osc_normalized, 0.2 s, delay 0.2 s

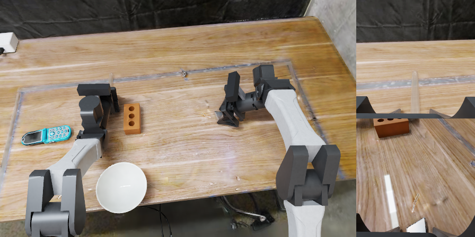R 556 -209 12, 26 74 -62, 94 -34 0, 53. L 691 179 9, 97 -10 -22, -10 -99 -1, 47. Camera 151 2 753, 49 -7 -87, -14 -99 0

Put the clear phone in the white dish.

[0.004, 0.000, -0.013, 0.004, -0.003, 0.000, 0.32, 0.009, 0.000, 0.146, -0.010, -0.032, 0.000, -0.21]
